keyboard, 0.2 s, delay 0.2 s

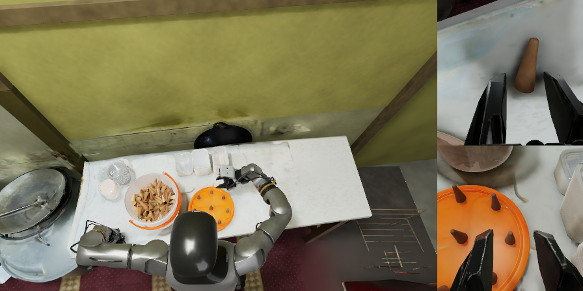R -3 981 404, -77 63 -2, -2 1 100, 31. L -421 1101 203, 1 99 11, -99 0 13, 27. Camera 1114, 0 86 52, 100 0 0

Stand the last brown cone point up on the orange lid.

L> x8
